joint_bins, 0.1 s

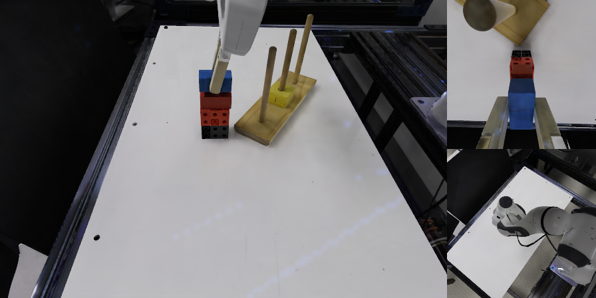R joints 22 10 -18 -135 9 156 -141, 567 29 136, 21 1 -98, -4 100 0, 29. Camera 562 454 402, -2 -68 -73, -100 1 2

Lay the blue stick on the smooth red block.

127 129 129 128 129 129 127 0
